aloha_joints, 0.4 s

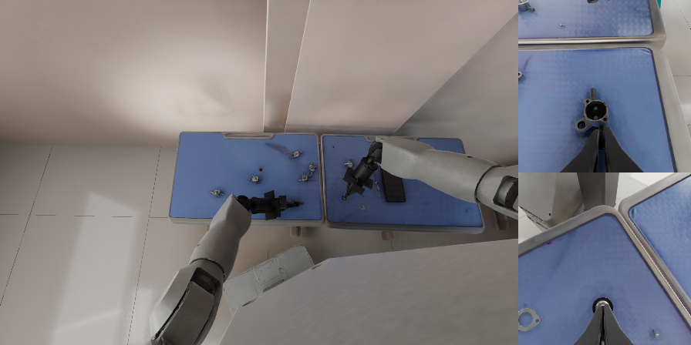R joints 1 -50 39 66 19 44 60, 262 -379 41, -33 54 -77, 85 53 0, 2. L joints 19 3 -61 -34 -8 -36 48, 323 -172 7, -30 -84 -45, -92 38 -9, 5. Torso joints -47. Base. Head -26 70. Camera 180 29 975, 31 -15 -94, -43 -90 0
[0.333, 0.053, -1.073, -0.602, -0.147, -0.628, 0.831, 0.06, 0.016, -0.867, 0.677, 1.158, 0.323, 0.768, 1.053, 0.02, -0.047, 0.000, 0.000, 0.000, -0.454, 1.226]

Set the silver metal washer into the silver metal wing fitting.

[0.333, 0.053, -1.073, -0.602, -0.147, -0.628, 0.831, 0.03, 0.074, -0.853, 0.635, 1.184, 0.171, 0.613, 0.983, 0.00, -0.047, 0.000, 0.000, 0.000, -0.454, 1.226]
